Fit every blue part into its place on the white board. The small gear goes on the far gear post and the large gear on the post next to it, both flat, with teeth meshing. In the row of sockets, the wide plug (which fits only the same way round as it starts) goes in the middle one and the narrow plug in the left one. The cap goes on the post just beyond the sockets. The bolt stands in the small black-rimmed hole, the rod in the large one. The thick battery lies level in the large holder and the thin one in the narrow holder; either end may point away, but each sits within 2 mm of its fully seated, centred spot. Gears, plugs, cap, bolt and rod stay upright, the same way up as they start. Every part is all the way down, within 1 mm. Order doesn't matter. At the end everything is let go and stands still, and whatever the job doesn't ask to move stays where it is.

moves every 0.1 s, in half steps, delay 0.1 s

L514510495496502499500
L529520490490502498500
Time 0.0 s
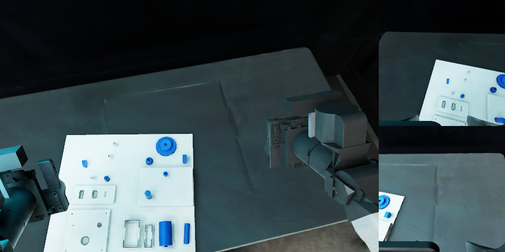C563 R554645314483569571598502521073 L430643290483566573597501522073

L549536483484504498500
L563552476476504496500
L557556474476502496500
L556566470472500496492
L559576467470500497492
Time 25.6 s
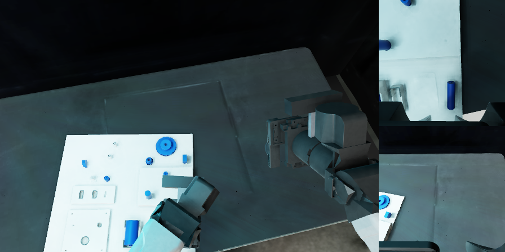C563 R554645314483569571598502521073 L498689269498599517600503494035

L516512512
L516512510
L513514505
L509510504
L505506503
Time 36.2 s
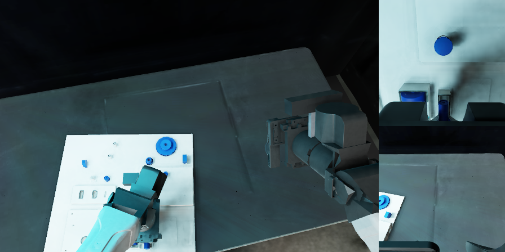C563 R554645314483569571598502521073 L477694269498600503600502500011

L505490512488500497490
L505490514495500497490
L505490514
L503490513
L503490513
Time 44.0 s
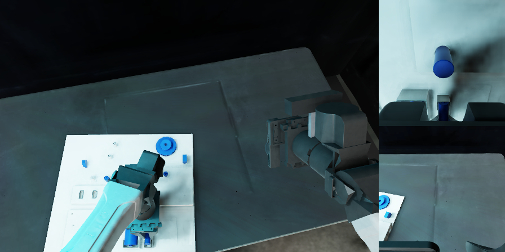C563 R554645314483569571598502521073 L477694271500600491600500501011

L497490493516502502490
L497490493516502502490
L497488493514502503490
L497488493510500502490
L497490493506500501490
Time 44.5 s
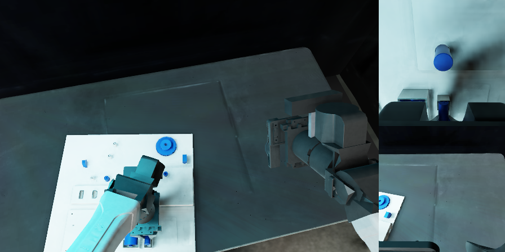C563 R554645314483569571598502521073 L477694271500600498600500501011

L497490493
L497490493
L499492496
L499496496
hold
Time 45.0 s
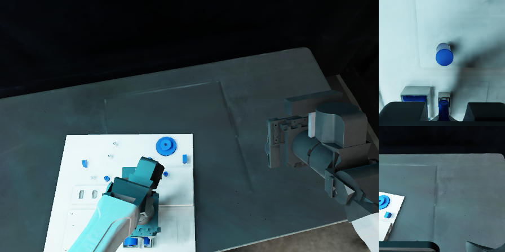C563 R554645314483569571598502521073 L477693271500600500600500501011

hold
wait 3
L502498500502502500490
L504498501
hold
hold
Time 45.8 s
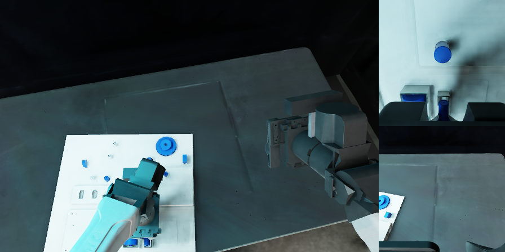C563 R554645314483569571598502521073 L477692270500600501600500500011

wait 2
L498502500
L498506500498498501490
L497508497
L497510497
L497512495495498503490
L497514495493500503490
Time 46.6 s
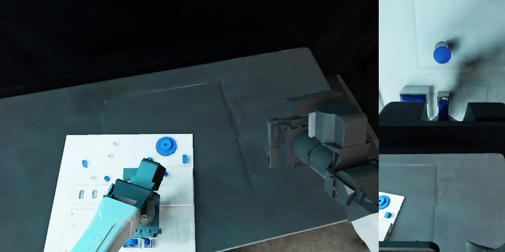C563 R554645314483569571598502521073 L477693271499600501600501500011

L497514497493500503490
L497516497493500503490
L499518498493500503490
L498518500495500503490
L498518500495500503490
L499518498493500503490
L499518496493500503490
L499518496493500503490
L499514498493500503490
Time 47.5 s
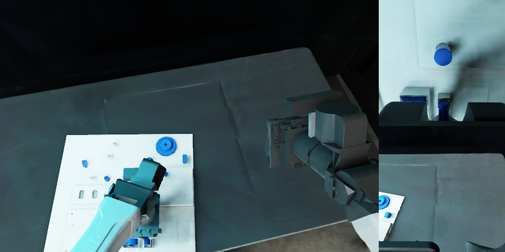C563 R554645314483569571598502521073 L477694271498600501600502500011

L500508498
hold
hold
hold
L500500502500500500514
L500500502500500500513
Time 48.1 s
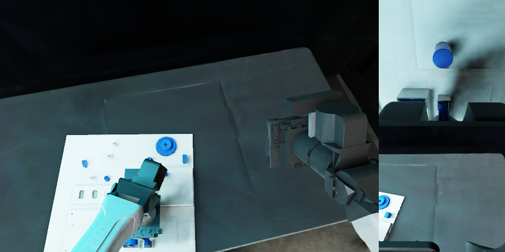C563 R554645314483569571598502521073 L477695270498600499600502500011

L500500502500500500512
hold
L499494504
L499494504
L499494504
L499494504
L501494502
L501494502
L501494502
L501494502
L501494502
L501494502
L501494502
L501496502
L501496502
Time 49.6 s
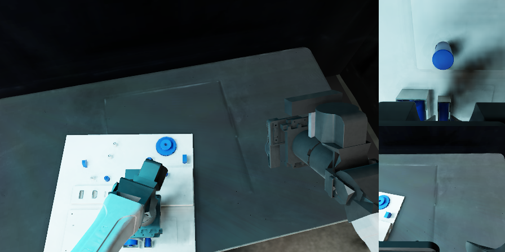C563 R554645314483569571598502521073 L477696270497600498600503500022

hold
hold
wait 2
L501486504504500499500
L502474509511500496500
L503442513514500495500
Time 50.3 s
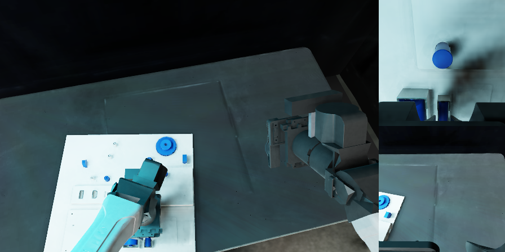C563 R554645314483569571598502521073 L477694271498600500600502500022

L503416513511502496500
L502418535517512496505
L501434558525520498505
L495466565527528498506
L489490563524530502500
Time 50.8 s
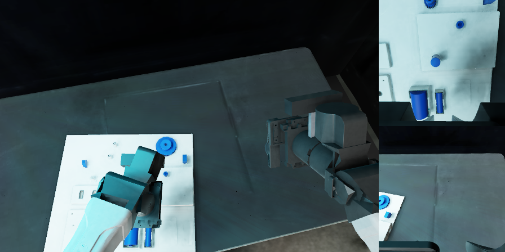C563 R554645314483569571598502521073 L479679278503599514600498494027

L487504544516522504500
L486508540514520503500
L488514542514518503500
L488516542514518503500
L489518530507514504500
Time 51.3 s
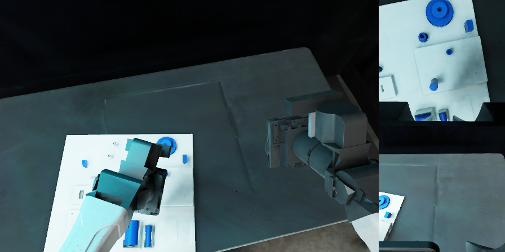C563 R554645314483569571598502521073 L479677288507596528598499479029

L489526522501510502500
L490532516498506501500
L490536514
L493540513493502503500
L495544513493502503500
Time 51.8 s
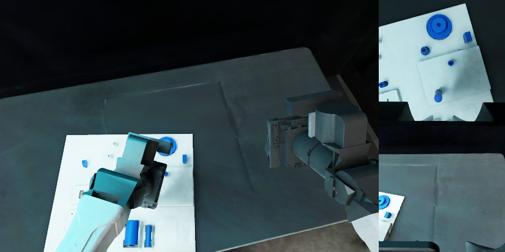C563 R554645314483569571598502521073 L478676293508594534596501473029

L494542515
L493538511494502501500
L494534507494500501500
L495530503494500501500
L498532500492500500500
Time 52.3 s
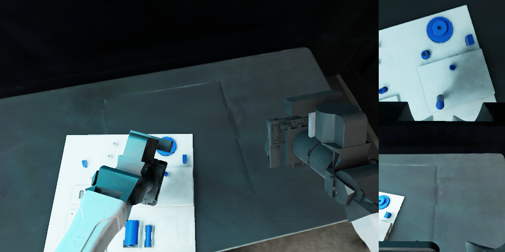C563 R554645314483569571598502521073 L477678295508593535596502472029

L496532499492500500500
L496530499492498500500
L497526497492498500500
L499518496
L501510496
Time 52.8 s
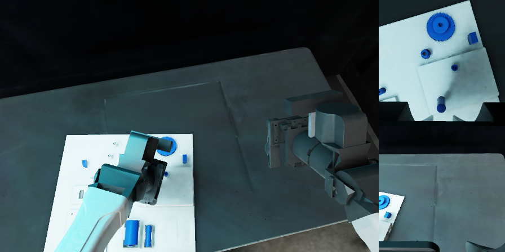C563 R554645314483569571598502521073 L477681295507594532596502472029

L501506496
L499504496
L499504496
L499504496
L499504496
L499504496
L499504496
L499504498
L499504498
hold
